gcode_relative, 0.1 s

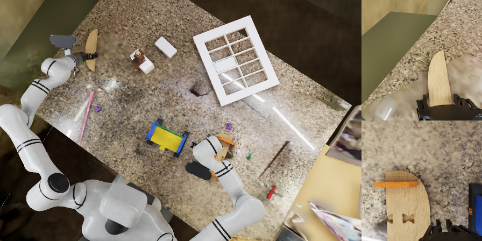R 337 -134 47, 0 0 -100, -10 100 0, 16. L 473 532 27, 44 22 -87, 45 -89 0, 61. Camera 292 -54 1163, 10 5 -99, 48 -88 1

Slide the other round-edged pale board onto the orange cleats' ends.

T1 G91 G1 X0.0 Y0.0 Z0.0 A0.0 B0.0 C0.0 S15.5
T2 G91 G1 X1.0 Y0.1 Z-1.7 A0.0 B0.0 C0.0 S62.0
